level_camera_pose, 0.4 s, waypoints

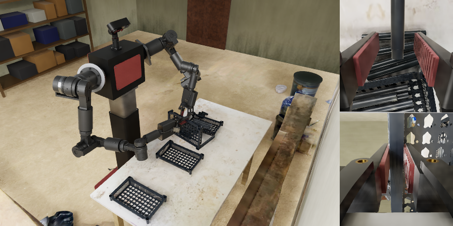R 98 912 1264, 70 12 71, -8 99 -9, 15. L 95 1042 1437, -19 96 -19, -72 -1 70, 42. Camera 1165, 0 56 83, 100 0 0
R524728566570512571492599491015 L524760609481596481428499570042

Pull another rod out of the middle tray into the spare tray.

R524728566569512571492599491000 L519763605481596481429500570044
